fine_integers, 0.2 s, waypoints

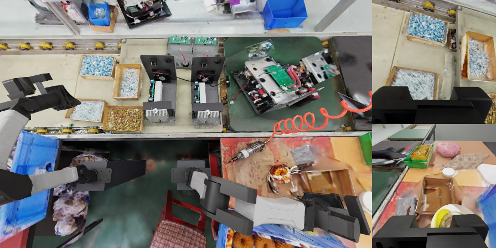R -68 -728 224, 12 -85 -52, -99 -14 0, 18. L 342 301 182, 59 -13 -80, 7 -98 21, 23. Camera 82 -227 853, 23 0 -97, -1 -100 0
-6841,-72790,22408,17233,-15048,9773,1764,34217,30073,18170,28147,1888,9068,2325

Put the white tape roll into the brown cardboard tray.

-5019,-76768,22225,18222,-14478,10173,0,34219,30070,18163,28169,1886,9061,2360
